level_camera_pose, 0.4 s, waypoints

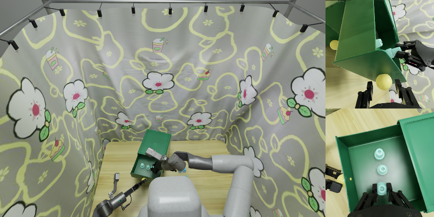R -52 1027 444, -53 81 25, 43 0 90, 18. L -108 1065 367, 74 21 64, 34 -94 -8, 45. Camera 1257, 1 73 68, 100 -1 0
R487757361447581525543500590018 L473766342574521564534406492045

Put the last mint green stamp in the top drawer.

R486761361446581525542500591000 L473766342574521564534406492046
